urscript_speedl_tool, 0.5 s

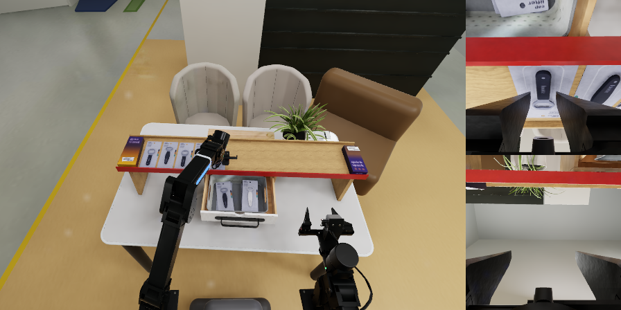R 320 744 369, 0 3 100, -100 2 0, 84. L -44 851 668, 1 85 52, -100 -1 2, 31. Camera 1095, 2 77 63, 100 -3 0

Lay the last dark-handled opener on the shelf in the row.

speedl(in_tool([0.000, 0.000, 0.000, 0.00, 0.00, 0.00]), a=5) # right
rq_move(0) # right
speedl(in_tool([0.096, -0.035, -0.127, -0.26, -0.01, -0.03]), a=5) # left
rq_move(139) # left
